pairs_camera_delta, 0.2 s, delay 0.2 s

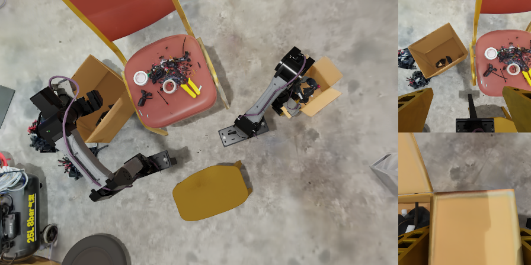R 456 -125 1376, 50 47 73, -77 63 12, 73. L -416 -112 972, -3 -41 91, 93 -35 -13, 94. Camera 1659, -16 -6 -99

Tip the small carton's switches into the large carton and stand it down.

R: position x=-12 y=-18 z=-23 rotation rx=-0.5 ry=-1.0 rz=-5.4 grip=-11
